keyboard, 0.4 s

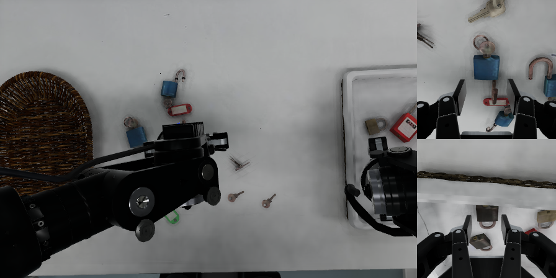R 304 664 8, 34 94 7, -11 -3 99, 43. L -48 655 72, 1 98 18, -99 3 -11, 53. Camera 703, -2 99 12, 100 2 0

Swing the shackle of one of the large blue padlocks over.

R> a17 r66 s2 i5 q3 j12 L> d1 f23 w1
